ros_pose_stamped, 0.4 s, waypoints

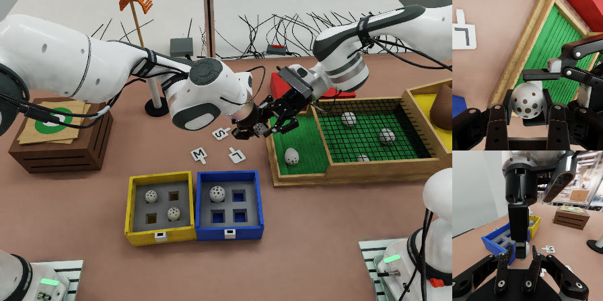R 389 -139 191, -45 80 -41, 87 49 0, 51. L 384 -136 192, 25 -45 -86, 42 -75 52, 37. Camera -195 7 869, 60 -4 -80, -7 -100 0
right_pose: {position: {x: 0.3891, y: -0.1385, z: 0.1915}, orientation: {x: -0.426, y: -0.723, z: -0.274, w: 0.470}}
right_gripper: {position: 0.0511}
left_pose: {position: {x: 0.3841, y: -0.1361, z: 0.1921}, orientation: {x: 0.932, y: 0.245, z: 0.067, w: 0.260}}
left_gripper: {position: 0.0370}

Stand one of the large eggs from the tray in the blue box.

right_pose: {position: {x: 0.3988, y: -0.1810, z: 0.1962}, orientation: {x: -0.365, y: -0.801, z: -0.236, w: 0.412}}
right_gripper: {position: 0.0623}
left_pose: {position: {x: 0.3604, y: -0.0899, z: 0.2189}, orientation: {x: 0.935, y: 0.263, z: 0.060, w: 0.231}}
left_gripper: {position: 0.0365}
